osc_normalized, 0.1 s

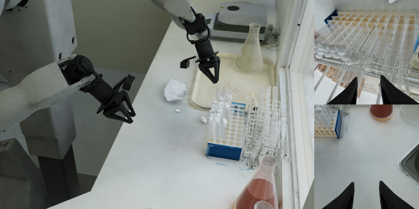R 441 -259 243, 71 -1 -70, -1 -100 0, 33. L 670 58 207, 44 -36 -83, 15 93 -32, 31. Base. Camera 718 -1150 994, -17 78 -60, 98 21 0

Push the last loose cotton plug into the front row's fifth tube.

[0.000, 0.000, 0.000, 0.000, 0.000, 0.000, 0.24, -0.027, 0.011, 0.005, -0.061, 0.057, 0.083, 0.30, 0.000, 0.000, 0.000]
